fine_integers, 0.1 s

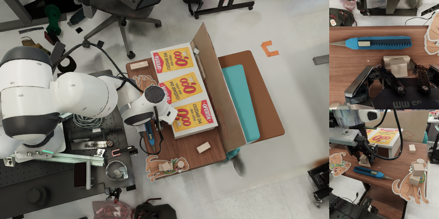R 500 -11 12, 0 0 -100, -5 100 0, 60. Camera 459 -324 1159, 7 30 -95, 98 -21 1
49961,-1140,1180,-800,31404,33,5997

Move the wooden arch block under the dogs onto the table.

49962,-1144,1180,-815,31403,32,8040
